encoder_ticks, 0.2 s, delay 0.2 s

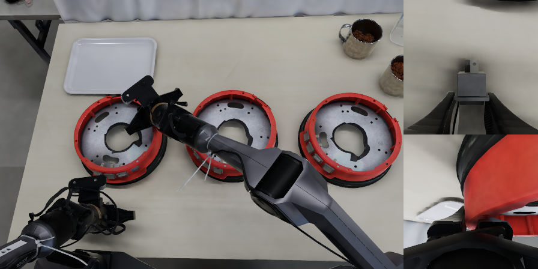R joints 54 147 -121 -20 25 26, 402 223 60, 51 49 -71, -69 72 0, 11. L joints -11 70 -5 12 21 -29, 120 293 23, 17 6 -98, 13 -99 -3, 24. Camera 0 1 853, 38 8 -92, 6 -100 -7
2667,3725,667,1824,2329,2344,11,1925,2842,1993,2185,2291,1721,24

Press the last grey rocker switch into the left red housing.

2667,3735,665,1834,2330,2332,0,1926,2820,1991,2175,2297,1729,17
